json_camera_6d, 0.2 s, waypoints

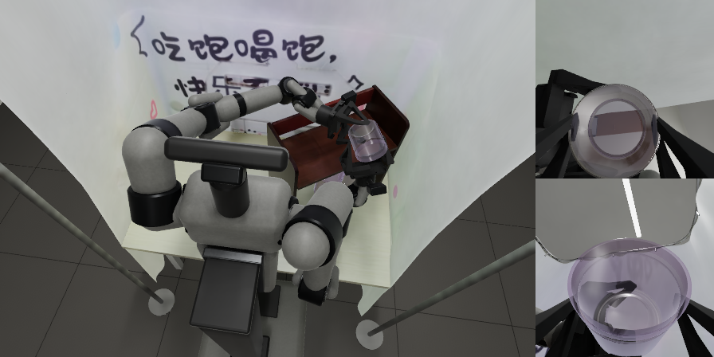R 266 -95 874, -17 -76 -63, 98 -19 -3, 89. L 260 -128 886, 81 44 -38, -12 -52 -85, 73. Camera 1112, 0 -54 -84
{"right": {"position": [0.266, -0.095, 0.874], "rotation": [0.093, 0.627, -0.773, 0.982, -0.187, -0.034], "gripper": 0.089}, "left": {"position": [0.260, -0.128, 0.886], "rotation": [0.571, -0.732, 0.372, -0.117, -0.521, -0.846], "gripper": 0.073}}

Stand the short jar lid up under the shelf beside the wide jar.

{"right": {"position": [0.264, -0.100, 0.870], "rotation": [0.085, 0.620, -0.780, 0.978, -0.200, -0.053], "gripper": 0.090}, "left": {"position": [0.260, -0.128, 0.884], "rotation": [0.573, -0.732, 0.369, -0.119, -0.520, -0.846], "gripper": 0.060}}
